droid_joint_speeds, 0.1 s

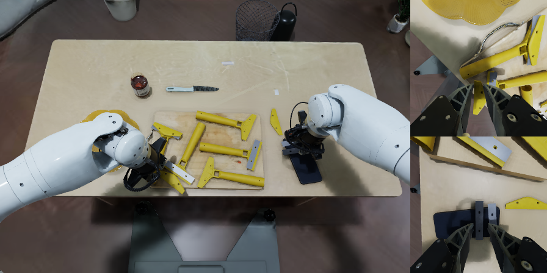R joints 4 -47 -35 -75 19 10 58, 471 -279 51, 1 0 -100, 97 26 0, 27. L joints 24 -33 -5 -109 -177 -19 69, 351 143 73, 0 -20 -98, 86 -50 10, 17. Camera 154 11 851, 38 1 -93, 6 -100 2

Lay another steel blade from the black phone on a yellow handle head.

[0.00, -0.01, -0.01, -0.03, -0.03, 0.07, -0.02, 0.66, 0.05, 0.03, -0.04, -0.04, 0.01, -0.04, -0.03, 0.84]
